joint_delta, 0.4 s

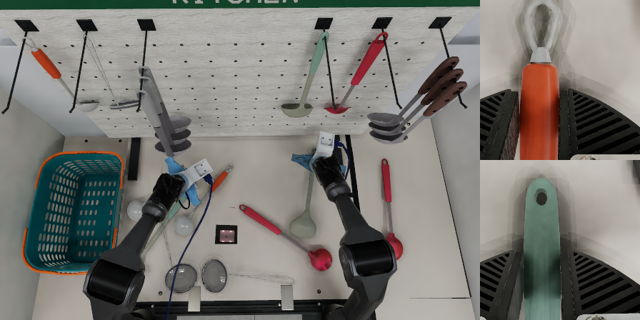R joints 7 115 -81 -16 37 33, 478 -267 22, 40 -12 -91, -27 -96 1, 20. L joints -21 109 -73 6 37 36, 427 156 27, 37 -5 -93, -81 -51 -29, 20. Camera 148 4 1021, 32 -2 -95, -2 -100 1

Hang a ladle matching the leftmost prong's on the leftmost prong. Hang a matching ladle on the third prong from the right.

R499459448525580467480 L500434494493568513480
